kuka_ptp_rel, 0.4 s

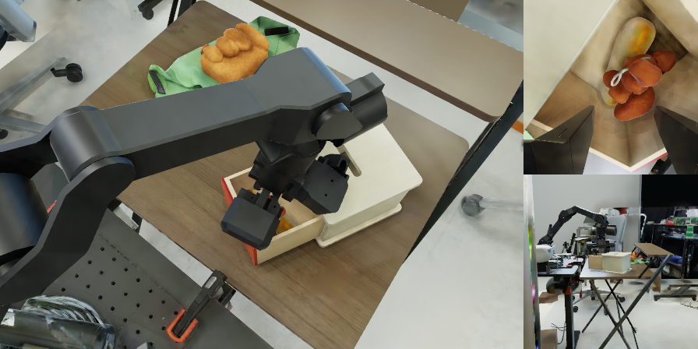R joints -17 134 114 -75 -10 58, 420 -93 91, -4 19 -98, -97 -26 -1, 47. Camera 243 -241 610, 34 29 -90, 65 -76 0

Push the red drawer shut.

PTP_REL {A1 3.50, A2 -19.41, A3 -23.97, A4 14.66, A5 8.34, A6 -14.54}
GRIP(32.1)
